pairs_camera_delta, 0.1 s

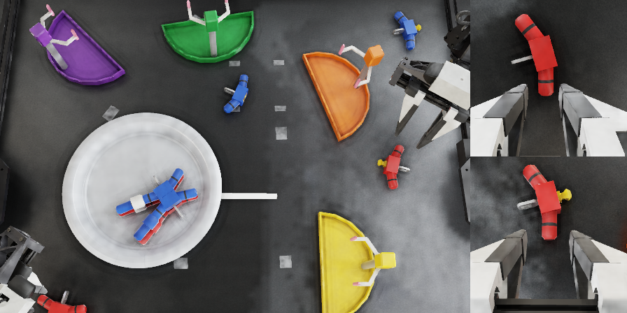R 285 -33 796, -34 75 56, -85 -50 15, 33. L -296 210 721, 32 46 83, -53 81 -24, 24. Camera 802, 0 -28 -96

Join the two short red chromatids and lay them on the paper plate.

R: position x=+0 y=+0 z=+0 grip=+1 | L: position x=+2 y=+2 z=+1 rotation rx=+0.6 ry=+0.0 rz=+0.5
